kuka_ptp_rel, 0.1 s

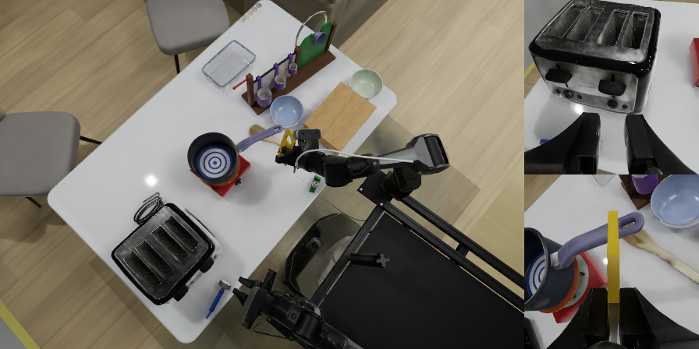R joints 52 95 -92 -39 66 106, 350 -59 259, 67 -10 -73, -53 -75 -39, 5. L joints 8 36 -38 10 42 -11, 203 334 239, 82 22 -53, 21 -97 -9, 17. Camera 216 227 1154, 16 -19 -97, -77 -64 0

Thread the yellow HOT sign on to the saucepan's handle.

R: PTP_REL {A1 0.08, A2 -0.29, A3 1.84, A4 -0.79, A5 0.31, A6 0.92}
R: GRIP(0.0)
L: GRIP(16.8)
